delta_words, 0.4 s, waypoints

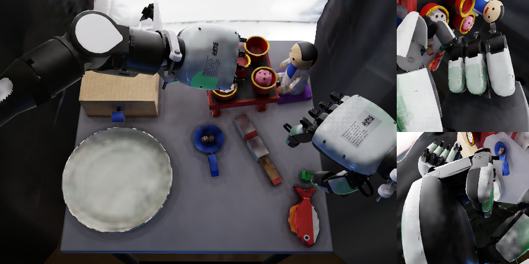R 173 573 215, -69 69 -20, 55 33 -76, 51, tips 36 108 76, 38 32 83, 11 74 12, 24 73 -4, 37 72 -19. L 8 571 373, 4 100 -8, 100 -4 3, 16, tips 50 -95 58, 49 -53 62, 29 -76 1, 46 -71 -7, 57 -73 -27. Camera 702, 0 91 41, 100 0 0

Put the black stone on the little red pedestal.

R right 0 tipaway 0 open 4t500500500i500500500 L right 43 up 17 away 17 cw 1 tipleft 1 close 10t500500500
